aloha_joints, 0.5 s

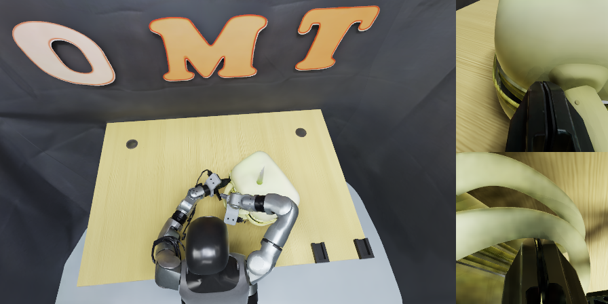R joints -112 -57 107 -20 -10 5 53, 284 -77 93, 27 5 -96, 29 95 13, 0. L joints -56 21 -34 25 -29 12 -31, 381 -65 111, 45 -87 -23, -89 -45 -4, 0. Camera -84 -29 1156, 50 -3 -86, -5 -100 1
[-0.981, 0.367, -0.600, 0.440, -0.512, 0.204, -0.533, 0.00, -1.949, -0.987, 1.865, -0.341, -0.167, 0.093, 0.928, 0.00]

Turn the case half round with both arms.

[-1.110, 0.268, -0.607, 0.602, -0.521, 0.244, -0.580, 0.00, -1.962, -0.976, 1.913, -0.317, -0.225, -0.015, 0.947, 0.00]
